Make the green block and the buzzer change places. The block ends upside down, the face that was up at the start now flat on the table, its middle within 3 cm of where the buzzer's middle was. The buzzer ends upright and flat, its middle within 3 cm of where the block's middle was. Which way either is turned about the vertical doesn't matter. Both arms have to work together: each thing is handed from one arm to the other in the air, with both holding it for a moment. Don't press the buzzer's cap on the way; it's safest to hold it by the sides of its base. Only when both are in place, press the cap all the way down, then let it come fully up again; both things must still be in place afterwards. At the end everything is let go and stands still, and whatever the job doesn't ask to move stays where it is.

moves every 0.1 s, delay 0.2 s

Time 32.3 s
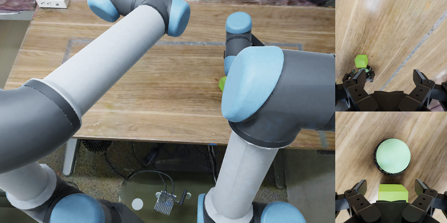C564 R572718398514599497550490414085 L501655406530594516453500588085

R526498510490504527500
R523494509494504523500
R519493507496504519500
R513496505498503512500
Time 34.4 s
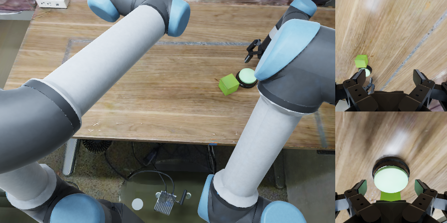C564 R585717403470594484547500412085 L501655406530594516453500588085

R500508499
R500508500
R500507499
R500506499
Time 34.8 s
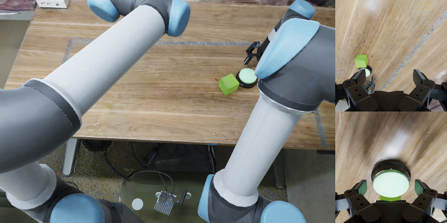C564 R585721403470594484547500412085 L501655406530594516453500588085

R500506499
R500505499
R500505499
R500504499
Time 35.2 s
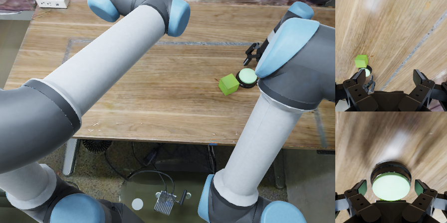C564 R585722403470594484547500412085 L501655406530594516453500588085

R500504499
R500504499
R500504499
R500504499
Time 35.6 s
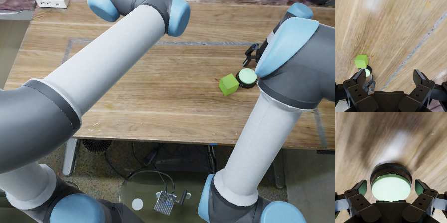C564 R585724403470594484547500412085 L501655406530594516453500588085

R500504499
R500504499
R500504499
R500503499
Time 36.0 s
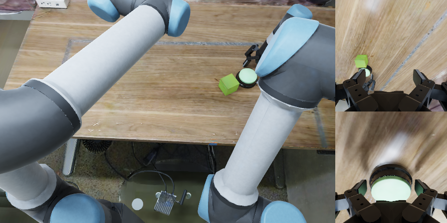C564 R585725403470594484547500412085 L501655406530594516453500588085

R500503499
R500504499
R500504499
R500503500
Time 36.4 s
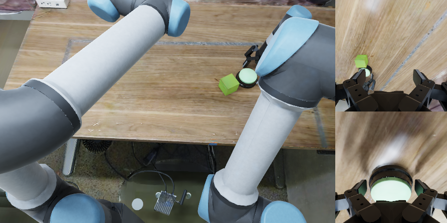C564 R585726403470594484547500412085 L501655406530594516453500588085

hold
hold
hold
hold
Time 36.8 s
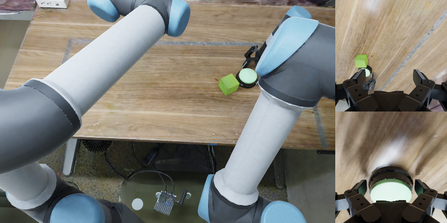C564 R585726403469594484547500412085 L501655406530594516453500588085

R500500499500500499460
R500500499500500499460
R500500499500500500460
R500497500500500500460
R500498500500500500460
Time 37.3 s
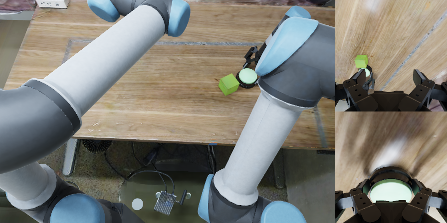C564 R585726403470594484547500412073 L501655406530594516453500588085

R500497500500500500460
R500498501
R500498501
R501498501
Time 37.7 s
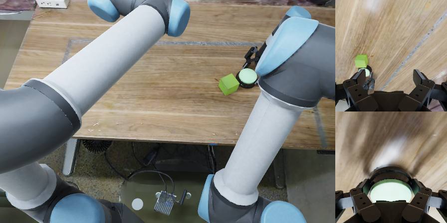C564 R585726403470594484547500412073 L501655406530594516453500588085

hold
R500492500
R500486500
R500482501
R500482501
R500481501
R500481501
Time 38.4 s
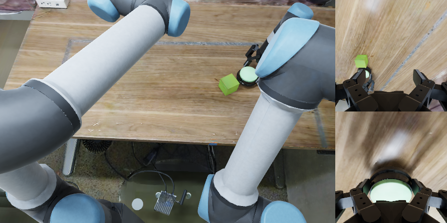C564 R585721403469594483547500412073 L501655406530594516453500588085

R500480501
R500485501
R500490501
R500496501
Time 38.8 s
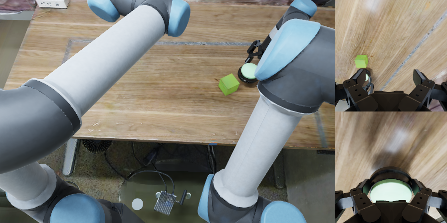C564 R585716403469594483547500412073 L501655406530594516453500588085

R500497501
R500497501
R500497501
R500497501
R500498501
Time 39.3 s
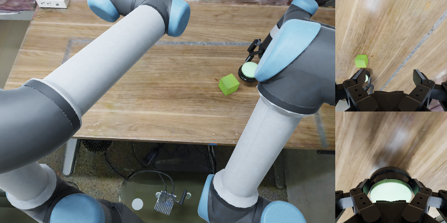C564 R585715403469594484547500412073 L501655406530594516453500588085

hold
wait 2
R486490507
R447464523500500499490
R394429537
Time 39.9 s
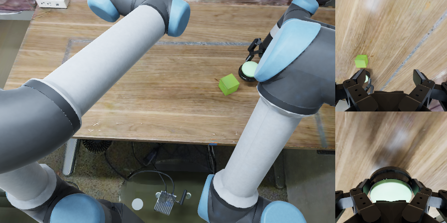C564 R584714403470594484547500412073 L501655406530594516453500588085

R413442528
R392429518
R374418503
R388428502
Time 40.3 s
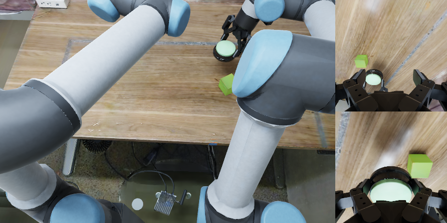C564 R554694413470594484547499412073 L501655406530594516453500588085

R408441488
R438460487
R448466489
R487492497
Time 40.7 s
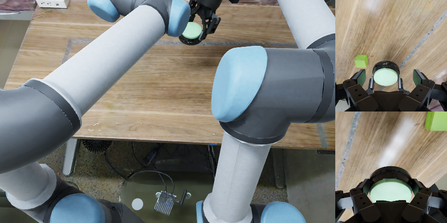C564 R519671413471594484547500412073 L501655406530594516453500588085

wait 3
L501505501
L502509502
L503510503
L504510503
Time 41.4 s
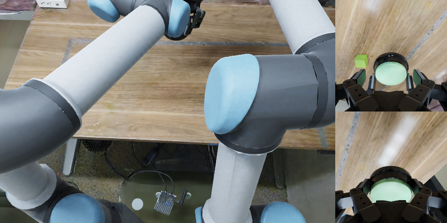C564 R510665411471594484547500412073 L501656406530594516453500588085

L504510502
L504510502
L503509501
L504509501
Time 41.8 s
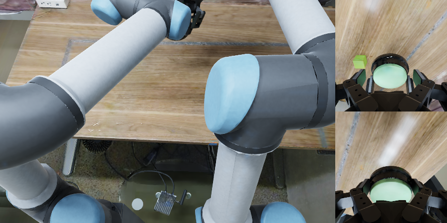C564 R510665411470594484547500412073 L502659407531594516453500588085

L504509501
L504508501
L503508501
L503507500
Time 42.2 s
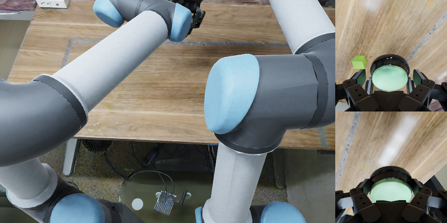C564 R510665411470594484547500412073 L502661407531594516453500588085

L503507501
L503506500
L503506501
L503505500
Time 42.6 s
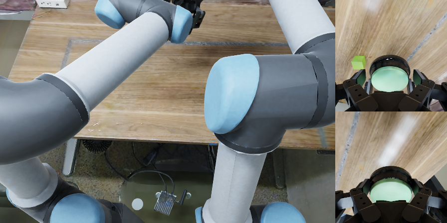C564 R510665411470594484547500412073 L503663408531594516453500588085

L503505501
L503505500
L503505500
L503505500
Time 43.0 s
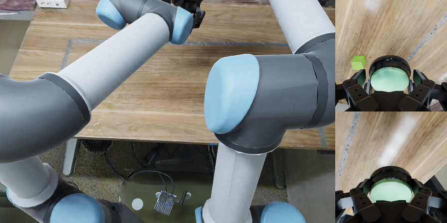C564 R510665411470594484547500412073 L503664408530594516453500588085

L503505501
L502505501
L502505500
L503505500
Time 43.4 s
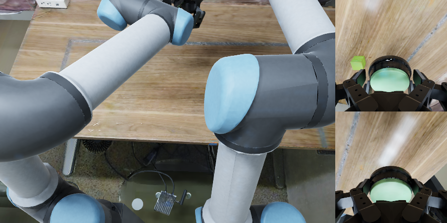C564 R510665411470594484547500412073 L504664408531594516453500588085

L503506500
L503505501
L502504500
L502503500
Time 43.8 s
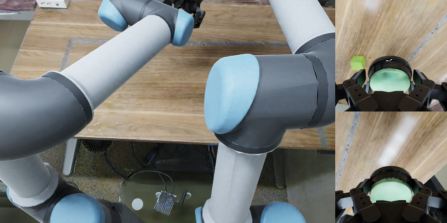C564 R510665411470594484547500412073 L504665408531594516453500588085

L501502500
L501502500
L501502500
L502502500
L501501500
L501501500
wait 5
L501501500500500500460
L501501500500500500460
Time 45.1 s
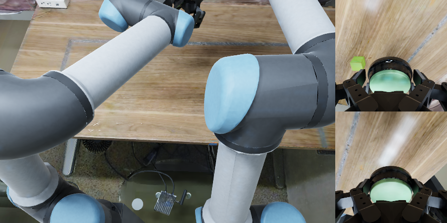C564 R510665411470594484547500412073 L504666408530594516453500588085

L501501500500500500460
L501501499500500500460
L501501499500500500460
L501501499500500500460
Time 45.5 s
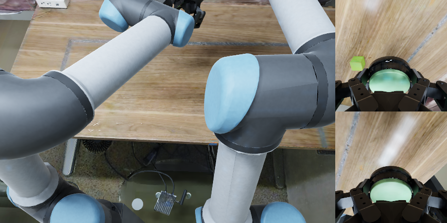C564 R511665411471594484547499412073 L504666408530594516453500588074

hold
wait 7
R499499499500500501514
R499499499500500501512
R501494501500500501512
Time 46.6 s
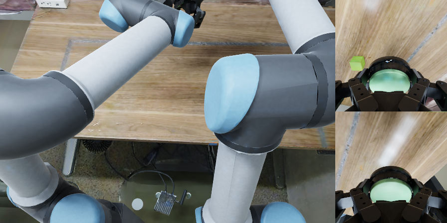C564 R511665411471594484547500412073 L504666408530594517453500588074

R504488502500500500508
R506484503
R507484503
R508485503
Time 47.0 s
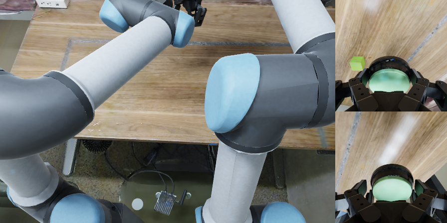C564 R511662412470594484547500412085 L505666408530594516453500588073

R508487503
R506494501
R504498501
R503501500
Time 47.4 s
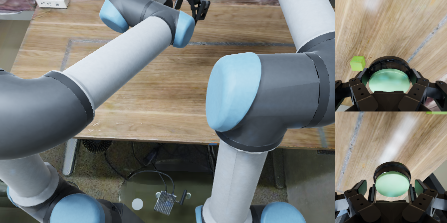C564 R513657413469594484547500412085 L505666408530594516453500588073

R503500500
R502501500
R502501500
R502501500
R502501500
R502501500
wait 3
R504505500
R513517501501500498500
R527534501503500496500
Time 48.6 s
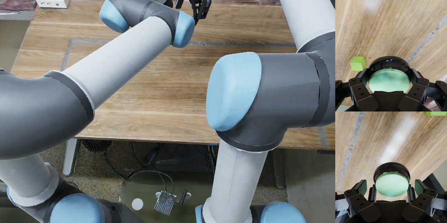C564 R514658413470594484547500412085 L505666408530594516453500588073

R541549498505500493500
R551560493506500492500
R558566486507500490500
R561569479507500489500
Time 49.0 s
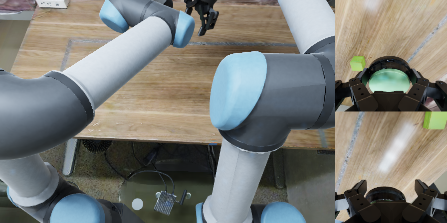C564 R526674412477597488547501412085 L505666408530594516453500588073

R561567471506500489500
R557562465505500489500
R550553461505500490500
R541543462504501491500
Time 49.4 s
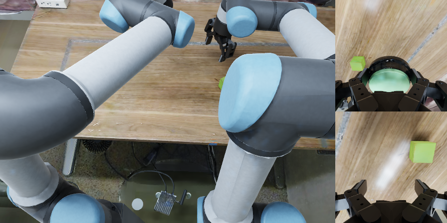C564 R548699403490599495547501412085 L505666408530594516453500588073

R531531469503501493500
R519518479502500496500
R508507491
R502500498
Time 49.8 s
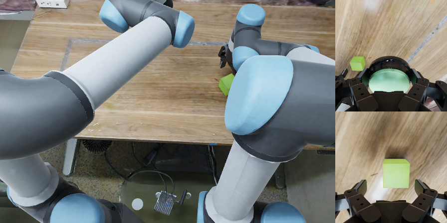C564 R560712391500600499547499412085 L505666408530594516453500588073

hold
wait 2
L496508501
L488531501
L475561499
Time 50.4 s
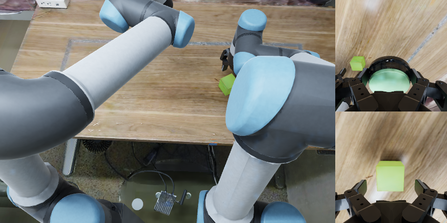C564 R561712390500600500547500412085 L504666408530594516453500588073

L463587492
L453599483
L449598473
L450587467
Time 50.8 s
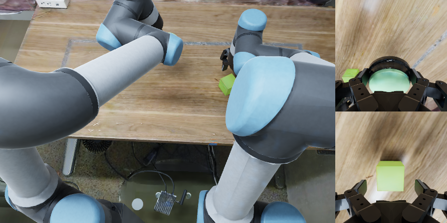C564 R561712390500600500547500412085 L495688407531594517453500588073

L458567467
L472544476
L487520488
L496507497
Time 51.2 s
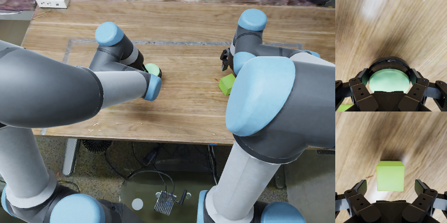C564 R561712390500600500547500412085 L477718395531594517453500588073

L499502500
L499502500
L500502500
L500502500
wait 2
R501504500 L500504500
R502508501 L500507500
R502510502500501500500 L500507500
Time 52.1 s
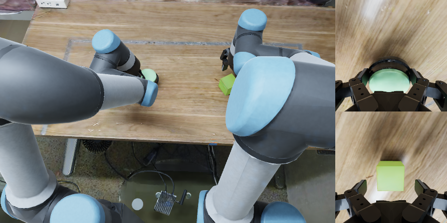C564 R561712390500600500547500412085 L476720394530594516453500588073

R501510501 L500507500
R500510499 L500506500
R499511498 L500507500
R499510498 L499506499
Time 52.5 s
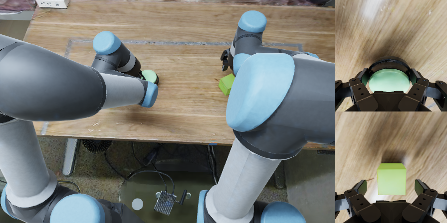C564 R561715391500600501546501411085 L477722394530594517453500588073

R499509498 L499506499
R500509498 L499505499
R500509498 L500505499
R499509498 L500505499
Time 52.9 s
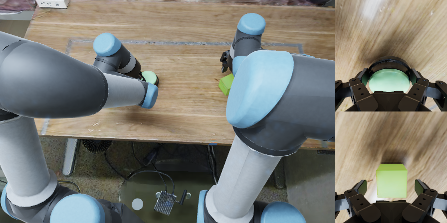C564 R561717391500600501546501411085 L476724394530594517453500588073

R499508498 L500505499
R499508498 L500504499
R499507498 L500503499
R499506497 L500503499
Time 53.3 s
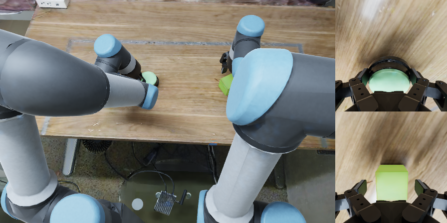C564 R561719391500600501546501411085 L476725394531594517453500588073

R499506497 L500503499
R499506498 L500503499
R499507498 L500503499
R499506498 L500504499
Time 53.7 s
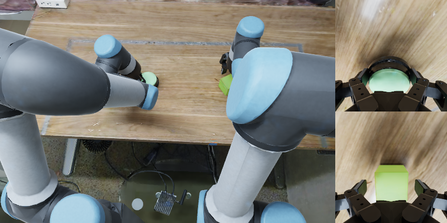C564 R561719391500600501546501411085 L476725394531594517453500588073

R499506498 L500504499
R499506498 L500504499
R499507498 L500503499
R499506498 L500503499
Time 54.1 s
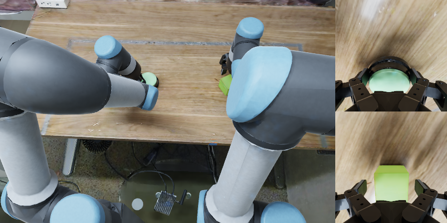C564 R561720391500600501546501411085 L476726394531594517453500588073

R499506498 L500503499
R499506498 L500503499
R499505498 L499503499
R499504498 L499503499
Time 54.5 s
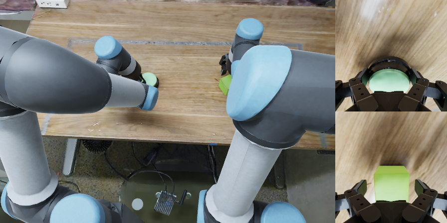C564 R561721391500600501546501411085 L477726395531594517453500588073

R499504498 L499503498
R499504498 L499503498
R499503498 L499503499
R499503498 L499503499
R499503498 L499503498
R499503498 L499503498
R499503498 L499503498
R500502498 L499503498
L499503498
L499503498
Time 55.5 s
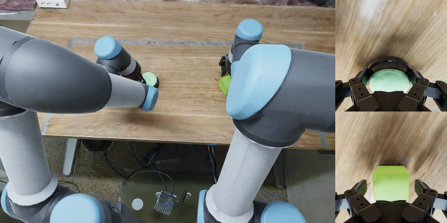C564 R561722391500600500546500411085 L477727395531594517453499588073

L499503498
L499503498
R500501500500500500460 L499503498499500501514
R500501500500500500460 L499503498499500501512
R500501500500500500460 L499503498499500501512
R500500500500500500460 L500502499499500500508
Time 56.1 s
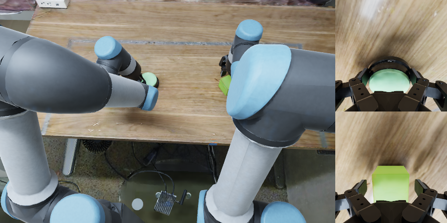C564 R561722391500600500546500411069 L476727395530594517453499588077

R500500500500500500460 L500502499
R500500500500500500460
R500500500500500500460
R500500500500500500460
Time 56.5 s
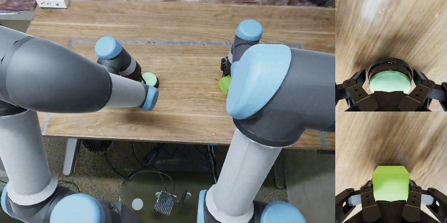C564 R561722391500600500546500411050 L476727394530594516453500588085

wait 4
R500494500 L501497501499500502500
R501488501 L501494501498500504500
R502488501 L501494501498500504500
R506490504 L502493502499500503500
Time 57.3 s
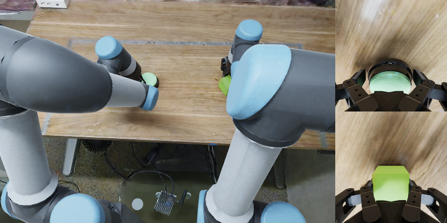C564 R561721390500600500546500411050 L476727394528595514453501588085

R510491506 L503493503499500503500
R509491507 L503492503499500503500
R510493507 L503492502499500503500
R512496508 L503491502498500504500
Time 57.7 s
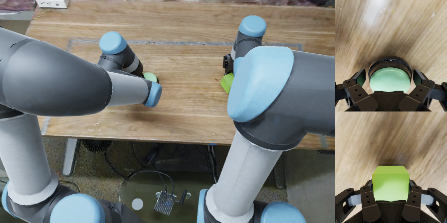C564 R564719392500600500546500411050 L477726394524596512453500588085

R512497508 L503491503499500503500
R512498508 L503491503499500503500
R513498508 L503491502499500503500
R512499507 L503492502499500503500
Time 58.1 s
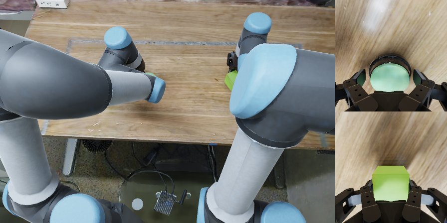C564 R567718394500600500546500411050 L477724395520597510453500588085

R511499507 L503491503499500504500
R512499508 L504491503498500504500
R512499508 L504491503498500503500
R511499507 L503492502499500503500
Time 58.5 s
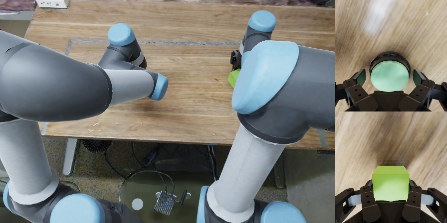C564 R572718396500600500546500411050 L477722395515599508453500588085

R511499507 L503492502499500503500
R512499507 L503491502499500503500
R511499507 L503491503499500503500
R510499506 L503492502
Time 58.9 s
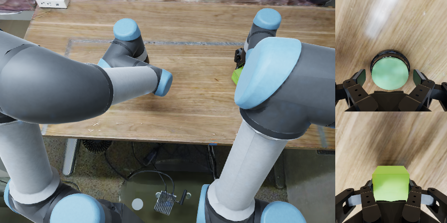C564 R575718398500600500546500411050 L478720395511599505453501588085

R509500506 L503492503499500503500
R508500505 L503493502
R507501505 L503493502499500502500
R507501505 L502494501500500502500
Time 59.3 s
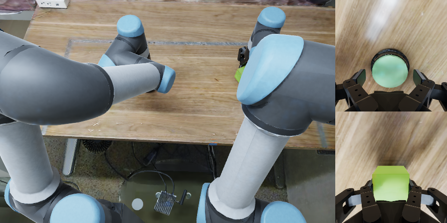C564 R578718399500600500546500411050 L478719396508600504453500588085

R506502505 L502493502
R506502504 L502493502500500502500
R505502504 L503494502
R505501504 L503494502499500501500
